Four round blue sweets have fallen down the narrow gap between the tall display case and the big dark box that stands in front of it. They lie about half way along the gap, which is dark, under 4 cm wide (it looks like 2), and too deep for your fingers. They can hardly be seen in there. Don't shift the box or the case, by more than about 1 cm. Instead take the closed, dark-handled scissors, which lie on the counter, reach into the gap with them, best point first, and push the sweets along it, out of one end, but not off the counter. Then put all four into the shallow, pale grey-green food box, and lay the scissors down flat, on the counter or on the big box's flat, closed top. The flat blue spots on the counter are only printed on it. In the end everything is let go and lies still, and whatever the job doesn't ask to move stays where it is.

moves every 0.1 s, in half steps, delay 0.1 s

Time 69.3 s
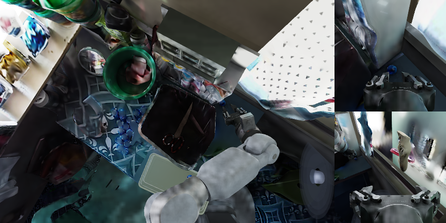C584 R670677189467557575592503538102e669641047 L548741272484583553595499531033e488634197

L490532522
L488528516
L488518511
L496506505499500503477
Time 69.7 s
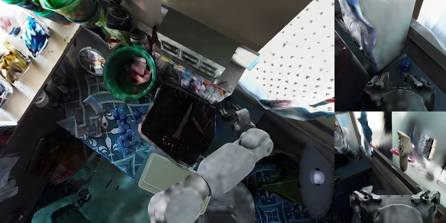C584 R670677189467557575592503538102e669641047 L546747276483583553595499532033e490637197

L496504500499500503477
L496502498499500503484
L495502499
L495502499
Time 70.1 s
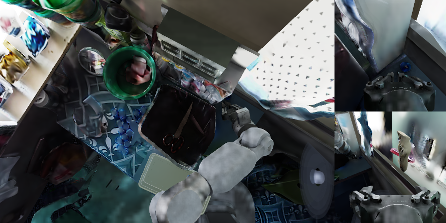C584 R670677189467557575592503538102e669641047 L546747276483583553595499532011e490638197

L495502499
L496502500
L499486491
L504468484
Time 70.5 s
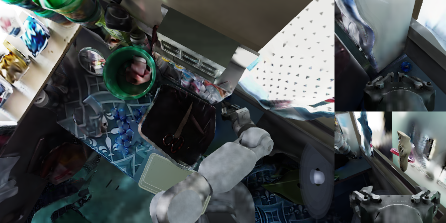C584 R670677189467557575592503538102e669641047 L546747276482583553595500532011e490637197

L516440463499504498500
L522422446498508497500
L531420429495516496500
L535430420492522498500
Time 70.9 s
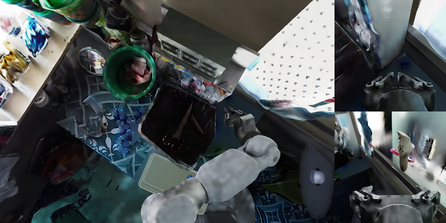C584 R670677189467557575592503538102e669641047 L547735268484584552596501528011e485630197

L523460448495516499500
L512484481499506498500
hold
hold
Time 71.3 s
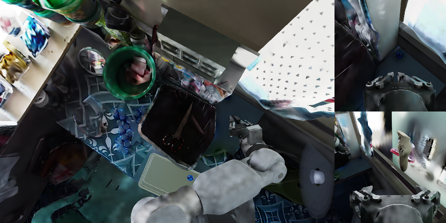C584 R670677189467557575592503538102e669641047 L551728260489585551598501520011e481624196

hold
L504510530504506500525
L508520558510510501525
L504526562510508501518
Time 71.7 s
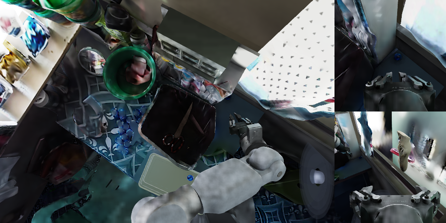C584 R670677189467557575592503538102e669641047 L552729263491584554598500518024e481624196

L504518539505504501505
L498518529
L501524525502502499500
L498526524
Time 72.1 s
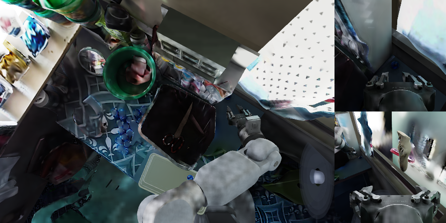C584 R670677189467557575592503538102e669641047 L552733272492582557599500515035e485627197

L495522519501502502500e515502503
L500516516e518496503
L499512514
L501506513
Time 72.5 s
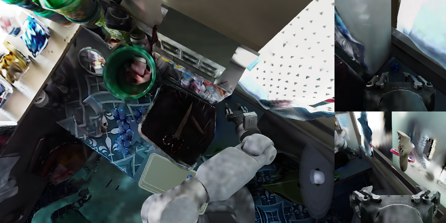C584 R670677189467557575592503538102e669641047 L552737275492581558599500513035e487629197

L501508509
L501510506
L501510506
L501510506502502499500
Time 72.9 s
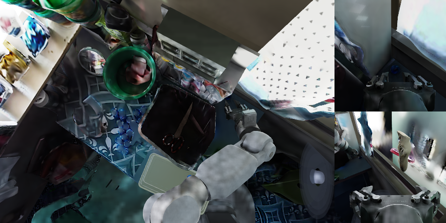C584 R670677189467557575592503538102e669641047 L552739277492581558599500514035e488629197

L501508506
L499506503
hold
hold
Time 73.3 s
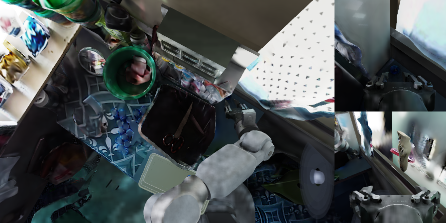C584 R670677189467557575592503538102e669641047 L552740278493581558599500513035e488631197

hold
L500516512
L499530522
L494534522
L494528522
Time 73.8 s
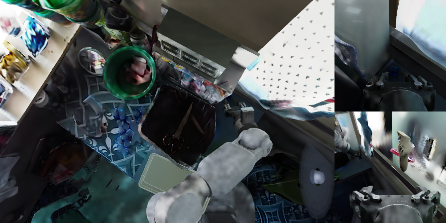C584 R670677189467557575592503538102e669641047 L552743280493581558599499513035e490633197

L496518516
L499512510
L500506504500500500475e513496502
L503504501500500500475e511494503
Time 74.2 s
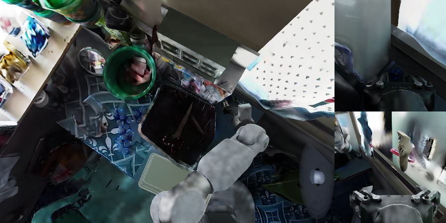C584 R670677189467557575592503538102e669641047 L551747283493581558599499513032e492635197

L499498503501500502482
L499496503500500500491
L501496502500500500491
L501498502500500500491
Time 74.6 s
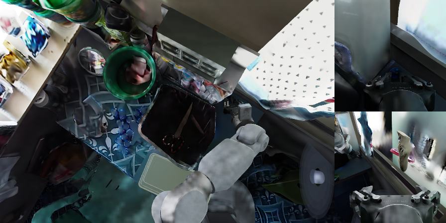C584 R670677189467557575592503538102e669641047 L551747283493581558599500513020e493634197

L502484492
L505468481
L508440458497502499490
L511422438
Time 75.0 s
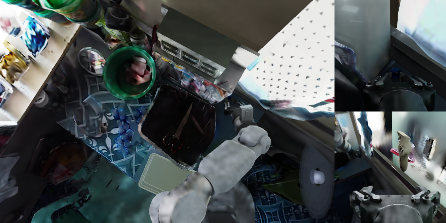C584 R670677189467557575592503538102e669641047 L551743280492581558599500513020e491631197

L519418425495508499490
L523430413490514499490
L515460443493510500490
L509486479e486500496
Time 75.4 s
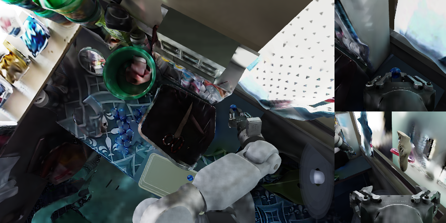C584 R670677189467557575592503538102e669641047 L553728267495583555600500508020e483620196

L501502495e493510500
hold
hold
hold
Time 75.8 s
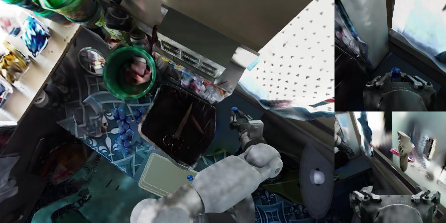C584 R670677189467557575592503538102e669641047 L554728266496584554600501507020e481620196

L492498470496504500490
L484500440491508501490
L480500426488510500490
L489502449491508501490
L487502450492508502490
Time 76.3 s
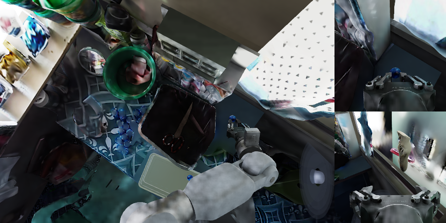C584 R670677189467557575592503538102e669641047 L551728256498587550600500503020e475618194

L482500437492510502490
L478502425489510502490e455498482
L488502447491508501490e468506488
L489500449491508501490
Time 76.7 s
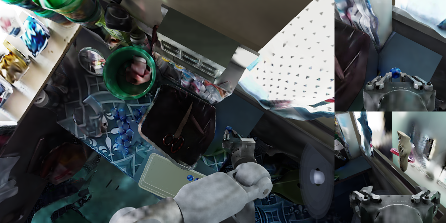C584 R670677189467557575592503538102e669641047 L547728244500590544600502497020e469616192

L483498438491508501490
L477498428489510502490
L484502449492508502490
L479502452494506501490
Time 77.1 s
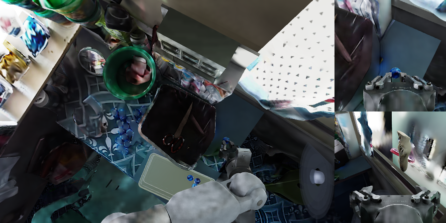C584 R670677189467557575592503538102e669641047 L544727233502592539600502491020e462616189

L470500441491506501490e459504477
L466502429489508502490e452504472
L484500452495506499490
L480500454496506500490
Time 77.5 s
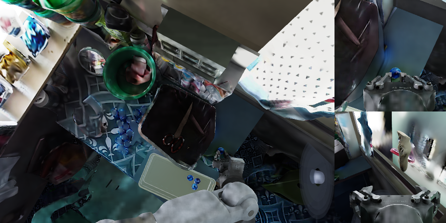C584 R670677189467557575592503538102e669641047 L539727222503594533599502487020e455616184

L466500446494508501490
L459502433491508501490
L474502455493506500490
L475502457496506500490
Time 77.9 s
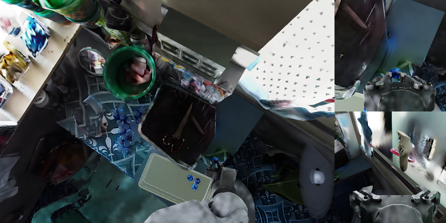C584 R670677189467557575592503538102e669641047 L532728212504596529598501483020e448615179

L462500450496506500490
L454502436494506501490
L472500459496504500490
L471502457496504500490
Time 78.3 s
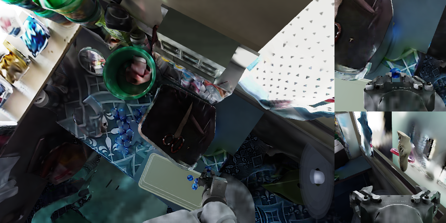C584 R670677189467557575592503538102e669641047 L525728202504597525598501479020e440614172

L460502451496504500490
L452504437493506500490
L472500459495504499490
L470508460496504500490
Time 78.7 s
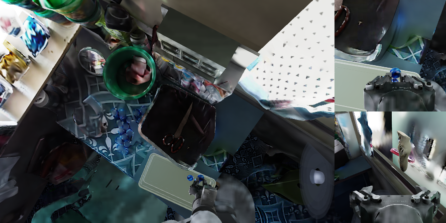C584 R670677189467557575592503538102e669641047 L517728193505597522597500476020e432615163

L461516456496504500490
L451524443493504500490
L473514465
L483532482
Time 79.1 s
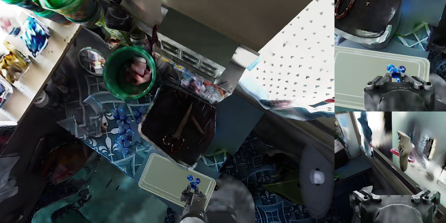C584 R670677189467557575592503538102e669641047 L509731185505598519597500474020e426617154

L480556493
L470574487
L479548491
L490532494
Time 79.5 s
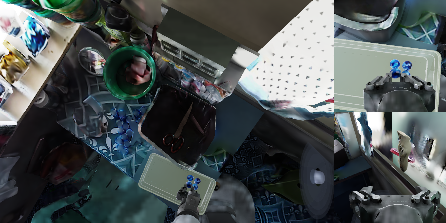C584 R670677189467557575592503538102e669641047 L506741183506598519596499473020e425620152

L498530501
L497526499e515496526
L497514499e513490523
L498504501498500501514
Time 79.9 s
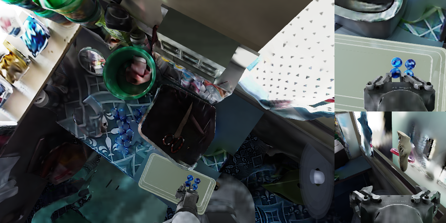C584 R670677189467557575592503538102e669641047 L505746183506598519596499473020e426621155

L500502500498500501514
L500502500500500500512
hold
hold
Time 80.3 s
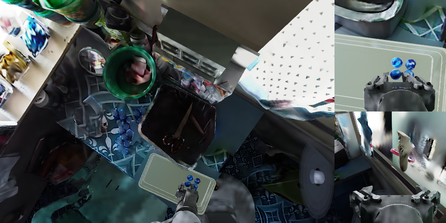C584 R670677189467557575592503538102e669641047 L505746183506598518596499473033e427620156

hold
hold
L500482500
L499462498
L502428503
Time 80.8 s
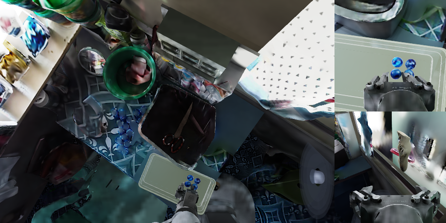C584 R670677189467557575592503538102e669641047 L505744183506598518597499474033e426619154

L506404506
L513392511504502500540
L517394509503502501540
L520394511502504499540
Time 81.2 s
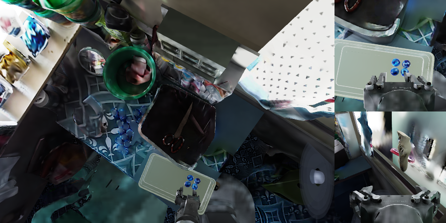C584 R670677189467557575592503538102e669641047 L505726183505598517597500475053e423613146

L518394515504502500539
L510436513504502500527e502468492
L505478509503502501515e503480498
hold
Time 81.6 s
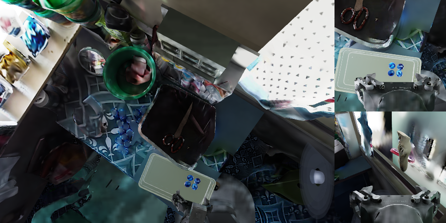C584 R670677189467557575592503538102e669641047 L508710185506598518596499474099e423607143

hold
hold
hold
hold
hold
